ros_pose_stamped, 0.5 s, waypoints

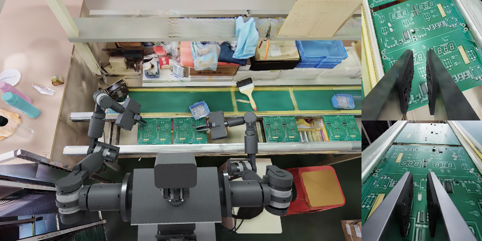R 378 -140 136, -5 91 -40, 100 5 0, 12. L 406 181 176, -16 -59 -79, -94 33 -5, 11. Camera -28 -3 1302, 37 -3 -93, -2 -100 2
right_pose: {position: {x: 0.3781, y: -0.1401, z: 0.1363}, orientation: {x: -0.576, y: -0.608, z: -0.376, w: 0.397}}
right_gripper: {position: 0.0121}
left_pose: {position: {x: 0.4061, y: 0.1814, z: 0.1757}, orientation: {x: 0.542, y: -0.776, z: 0.205, w: 0.247}}
left_gripper: {position: 0.0111}

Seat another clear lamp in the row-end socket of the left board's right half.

right_pose: {position: {x: 0.3776, y: -0.1395, z: 0.1324}, orientation: {x: -0.574, y: -0.610, z: -0.377, w: 0.395}}
right_gripper: {position: 0.0120}
left_gripper: {position: 0.0102}
